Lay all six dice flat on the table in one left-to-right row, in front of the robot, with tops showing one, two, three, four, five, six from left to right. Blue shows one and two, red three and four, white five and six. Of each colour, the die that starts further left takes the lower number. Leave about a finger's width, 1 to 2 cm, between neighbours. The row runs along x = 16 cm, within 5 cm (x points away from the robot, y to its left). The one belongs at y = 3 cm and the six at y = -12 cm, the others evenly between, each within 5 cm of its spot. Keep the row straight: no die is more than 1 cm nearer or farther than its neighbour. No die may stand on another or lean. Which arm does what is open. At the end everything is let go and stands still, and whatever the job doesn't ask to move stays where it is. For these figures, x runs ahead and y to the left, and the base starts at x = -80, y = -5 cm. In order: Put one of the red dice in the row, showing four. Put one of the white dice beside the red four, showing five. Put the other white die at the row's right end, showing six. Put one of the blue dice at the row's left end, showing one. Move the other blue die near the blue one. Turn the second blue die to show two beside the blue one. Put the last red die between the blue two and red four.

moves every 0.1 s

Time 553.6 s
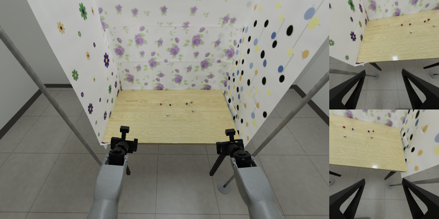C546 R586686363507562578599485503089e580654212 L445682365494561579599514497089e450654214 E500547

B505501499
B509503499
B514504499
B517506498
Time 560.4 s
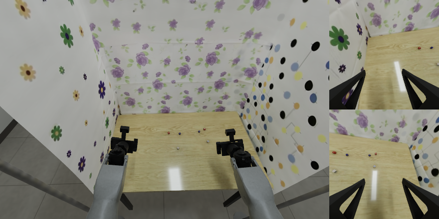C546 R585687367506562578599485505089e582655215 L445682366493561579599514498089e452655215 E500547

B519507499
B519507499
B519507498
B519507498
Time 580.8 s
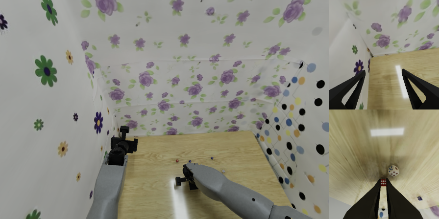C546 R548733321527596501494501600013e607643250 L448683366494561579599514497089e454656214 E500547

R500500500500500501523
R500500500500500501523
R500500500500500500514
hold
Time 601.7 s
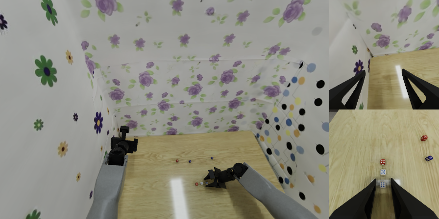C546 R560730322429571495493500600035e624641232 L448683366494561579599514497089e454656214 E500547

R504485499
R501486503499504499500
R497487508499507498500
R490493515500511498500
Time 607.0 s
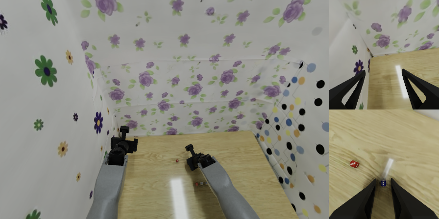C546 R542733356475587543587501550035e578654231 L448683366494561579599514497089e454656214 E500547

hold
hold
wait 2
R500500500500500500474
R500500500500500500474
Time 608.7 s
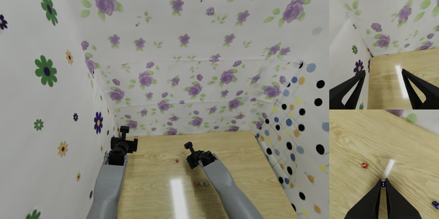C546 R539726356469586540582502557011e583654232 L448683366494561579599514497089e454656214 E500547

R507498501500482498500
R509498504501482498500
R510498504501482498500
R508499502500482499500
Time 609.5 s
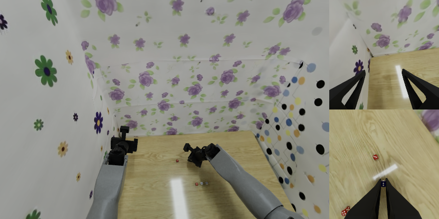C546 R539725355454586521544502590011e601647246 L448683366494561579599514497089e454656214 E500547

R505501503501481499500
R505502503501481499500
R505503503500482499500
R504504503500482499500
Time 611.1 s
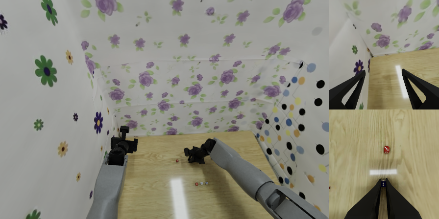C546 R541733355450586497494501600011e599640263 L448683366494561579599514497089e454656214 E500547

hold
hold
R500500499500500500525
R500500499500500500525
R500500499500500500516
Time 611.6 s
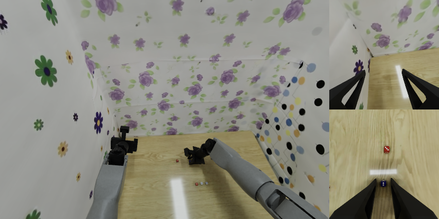C546 R541733355450586497494501600035e599640263 L448683366494561579599514497089e454656214 E500547

hold
hold
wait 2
R502496500
R503492499
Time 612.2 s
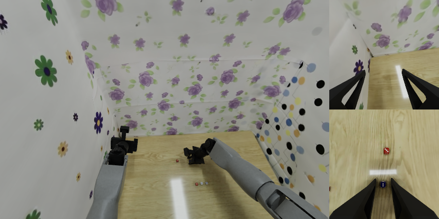C546 R540731355450586497494500600035e599640263 L448683366494561579599514497089e454656214 E500547

R504488499
R505487498
R504487499499501495500
R503487499500501490500
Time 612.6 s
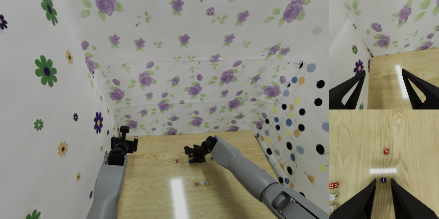C546 R542727355454589497495501600035e602639262 L448683366494561579599514497089e454656214 E500547

R501492500501500485500
R500497499501499482500
R499497502501499482500
R498495503501500482500
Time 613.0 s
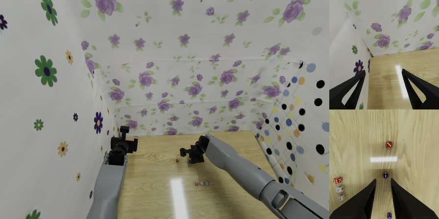C546 R544727354479598498495501600035e603638264 L448683366494561579599514497089e454656214 E500547

R498495504501500482500
R498496504501500482500
R498498503501500482500
R498499503501500482500
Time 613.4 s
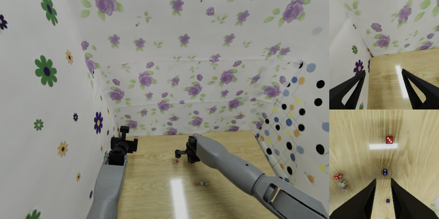C546 R544726354506600500495501600035e598636270 L448683366494561579599514497089e454656214 E500547

R498500503501500482500
R498500503501500481500
R498499504501500481500
R497499504501501482500
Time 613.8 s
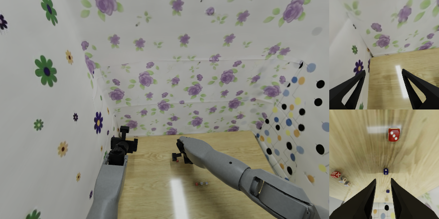C546 R545728354534594501494501600035e589634276 L448683366494561579599514497089e454656214 E500547

R497500505501501482500
R497500504501500482500
R496500503501500486500e466499505
R495500502501500490500e470501501
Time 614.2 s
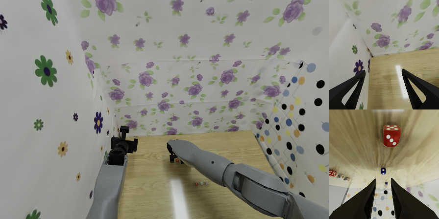C546 R544727356555584504494500600035e577632280 L448683366494561579599514497089e454656214 E500547

R497502499500501495500
R499503496
R503501499
R503501499
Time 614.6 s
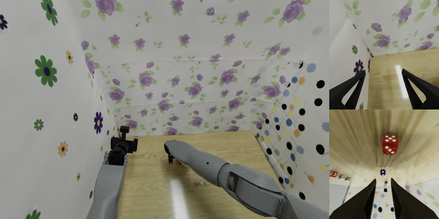C546 R543728356557582504494500600035e573633280 L448683366494561579599514497089e454656214 E500547

R502501499
R502501499
hold
hold
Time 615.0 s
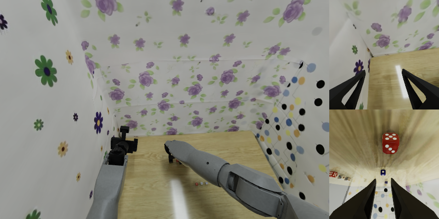C546 R544728356557582503494500600035e573633280 L448683366494561579599514497089e454656214 E500547

hold
R499503499
R499506499
R498507499
R496507498
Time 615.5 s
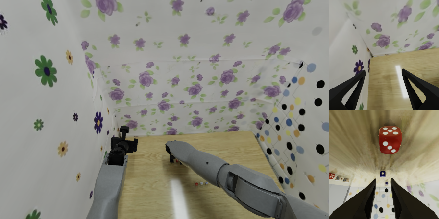C546 R545730356558581502496500600035e572633280 L448683366494561579599514497089e454656214 E500547

R495507498
R496508499e486505493
R498506499e489505493
R497506497
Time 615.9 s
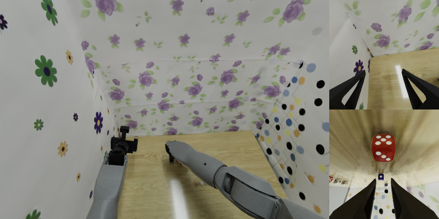C546 R545732356558582503496500600035e569634278 L448683366494561579599514497089e454656214 E500547

R496506496
R497503499
R498501500
R498501500
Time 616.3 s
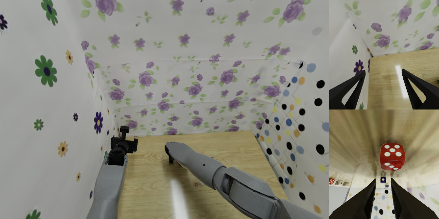C546 R544733355558582502496500600035e568634278 L448683366494561579599514497089e454656214 E500547

hold
hold
hold
hold
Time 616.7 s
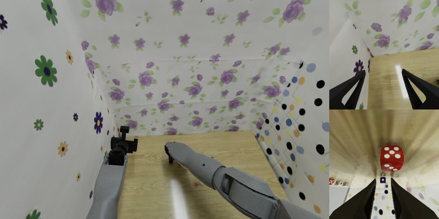C546 R544733356558582503495500600035e568634278 L448683366494561579599514497089e454656214 E500547

hold
hold
R500500499500501500473
R500500500500500500473
R500500500500500500486
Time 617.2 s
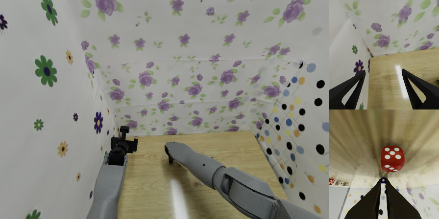C546 R544733356558582503495500600011e568634278 L448683366494561579599514497089e454656214 E500547

hold
hold
hold
R500496500
R500493499
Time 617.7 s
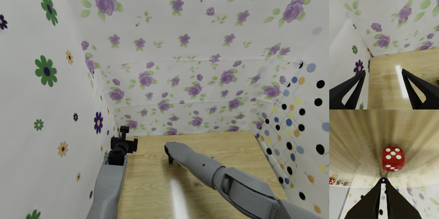C546 R543732355557582502495501600011e568634278 L448683366494561579599514497089e454656214 E500547

R500487501
R503484502
R503483500501500504500
R501482498501500509500e531507489
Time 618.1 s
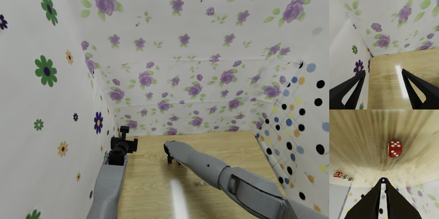C546 R541726354553585502495500600011e575635277 L448683366494561579599514497089e454656214 E500547

R500490490500501514500e534512479
R500501481499500517500
R497507472498499518500
R497506472498499518500
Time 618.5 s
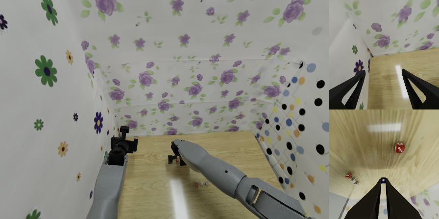C546 R539725348530595501495500600011e587640268 L448683366494561579599514497089e454656214 E500547

R495503474498500518500
R494501476499500518500e518516463
R493501476499500518500e515515461
R492503472499499519500
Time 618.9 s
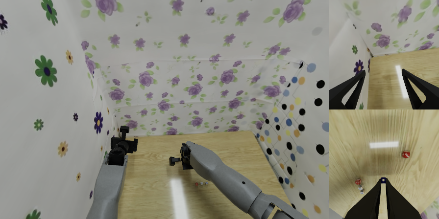C546 R535724341503600501496500600011e595645255 L448683366494561579599514497089e454656214 E500547

R491505468498499519500
R494505471498500518500
R495503475499500518500
R494501477499499518500
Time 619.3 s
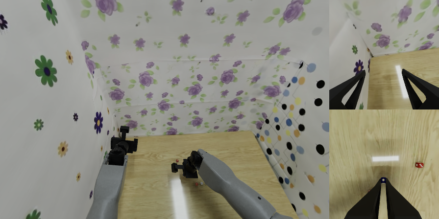C546 R531725330476597498495501600011e600648241 L448683366494561579599514497089e454656214 E500547

R494501479499499518500
R494504480499500518500
R495506482499500518500
R496507483498500518500
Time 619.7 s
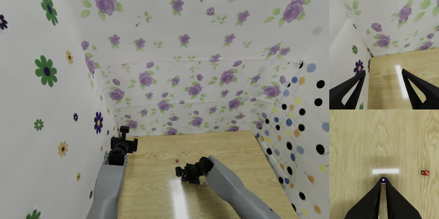C546 R528725324450587497494500600011e602650232 L448683366494561579599514497089e454656214 E500547

R497507487498500518500
R498508490499500518500
R497509492499500514500
R496510493499500510500
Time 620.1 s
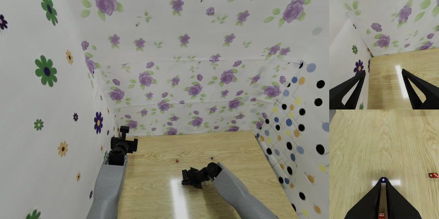C546 R527728320432573495494501600011e601651227 L448683366494561579599514497089e454656214 E500547

R497505498500500506500
R498504500
R501505502
R501503502
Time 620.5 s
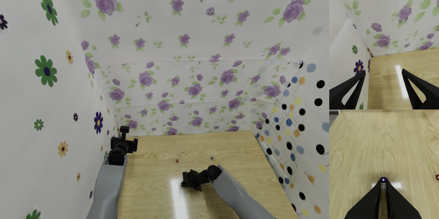C546 R527730319430571495494501600011e600651227 L448683366494561579599514497089e454656214 E500547

R500504502
R500504503
R500504502
R500503502
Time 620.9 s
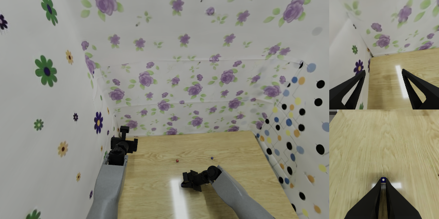C546 R527732319429571495494501600011e599652227 L448683366494561579599514497089e454656214 E500547

R500501503
R500499503
R500499503
R500499502
R500499502
hold
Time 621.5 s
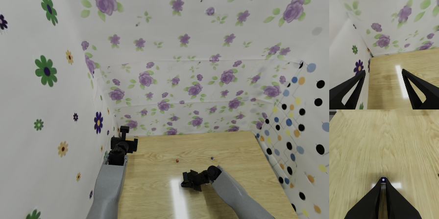C546 R527732319429570495494501600011e599652228 L448683366494561579599514497089e454656214 E500547

hold
hold
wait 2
R500500500500500500525
R500500500500500500525
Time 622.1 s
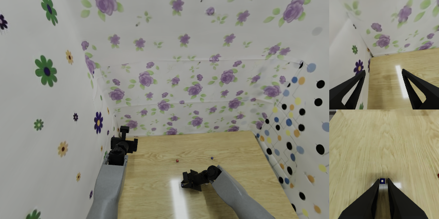C546 R527732320429570495494501600027e599652228 L448683366494561579599514497089e454656214 E500547

R500500500500500500515
hold
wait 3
R501496500
R503492499
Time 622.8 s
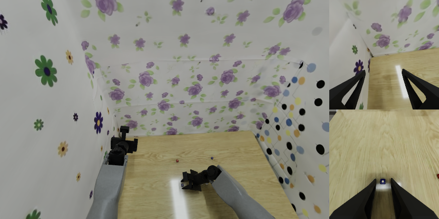C546 R526731320429570495494500600035e599652228 L448683366494561579599514497089e454656214 E500547

R503487498
R504486498
R510488501499498496500
R514488506500496493500
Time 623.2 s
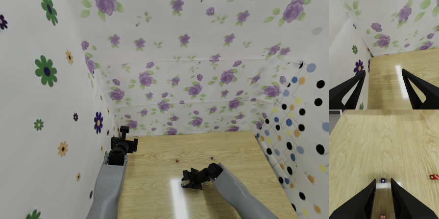C546 R528726320431572494492501600035e602651228 L448683366494561579599514497089e454656214 E500547

R522492515501493489500
R527495522502491487500
R531497527503491487500
R534498528503492487500
